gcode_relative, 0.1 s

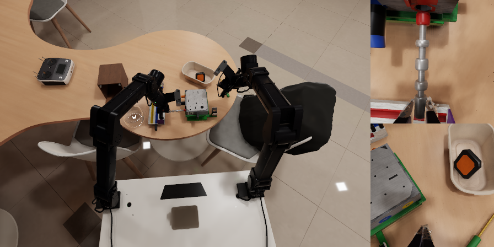R 458 -202 157, 44 55 -71, 78 -62 0, 0. L 387 48 78, -1 -36 -93, -100 1 0, 11. Camera -139 -7 927, 47 -2 -88, -7 -100 -1

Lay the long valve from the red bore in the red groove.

T2 G91 G1 X0.4 Y0.4 Z0.3 A0.0 B0.0 C0.0 S0.0
